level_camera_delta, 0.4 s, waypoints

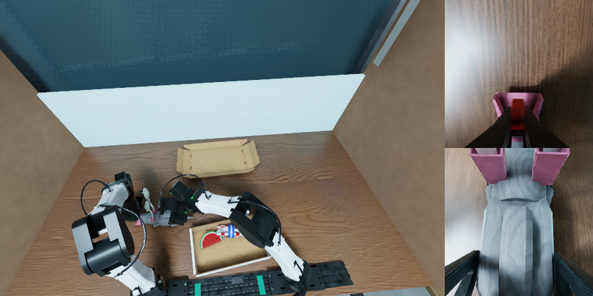R -247 824 302, -65 76 -5, -2 4 100, 62. L -404 816 298, -15 99 -5, -3 5 100, 10. Camera 872, -2 76 65, 100 2 0

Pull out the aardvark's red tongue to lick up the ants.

R507483555502510498459 L501474571504502502490
